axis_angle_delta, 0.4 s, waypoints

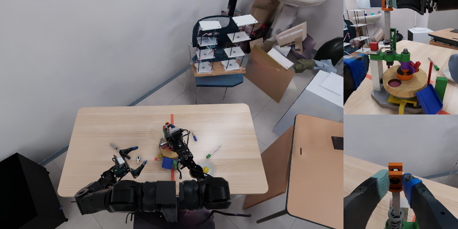R 372 9 279, 92 39 -9, 39 -92 1, 16. L 243 152 222, 54 -82 19, -84 -54 1, 83. Camera -131 -18 1224, 52 1 -86, -2 -100 -2

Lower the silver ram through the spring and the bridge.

right position: -0.2 0.1 -2.0; rotation: -0.03 1.00 -0.02 1.8; gripper: 0.0
left position: 0.0 0.0 0.0; rotation: 0.79 0.07 -0.61 0.1; gripper: 8.3
